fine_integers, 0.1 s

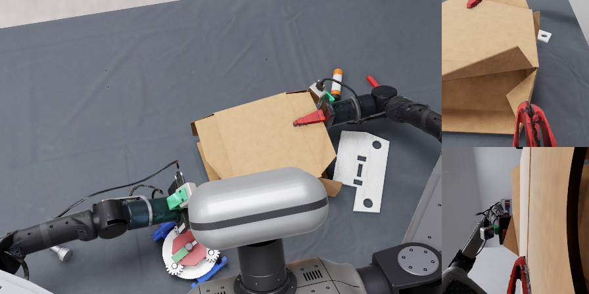R 432 -217 140, -5 100 0, 0 0 -100, 3. L 282 40 158, 7 -92 -39, -100 -9 3, 0. Camera -26 80 1287, 36 -8 -93, -22 -98 0
43155,-21663,13979,-15679,-344,373,293,28162,4011,15838,15772,-14210,10231,0

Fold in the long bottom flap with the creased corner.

43201,-21854,13860,-15731,-270,375,0,30239,4726,17992,15903,-14400,10347,0
